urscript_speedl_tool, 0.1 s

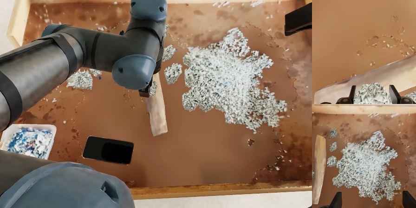R 292 334 333, -3 87 49, 100 -1 8, 88. L -4 665 405, -1 100 0, 15 0 99, 51. Camera 767, 3 89 46, 100 -3 0

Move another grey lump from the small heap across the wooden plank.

speedl(in_tool([0.000, 0.000, 0.000, 0.00, 0.00, 0.00]), a=5) # right
rq_move(0) # right
speedl(in_tool([-0.183, -0.143, 0.053, 0.00, 0.00, -0.70]), a=5) # left
rq_move(223) # left
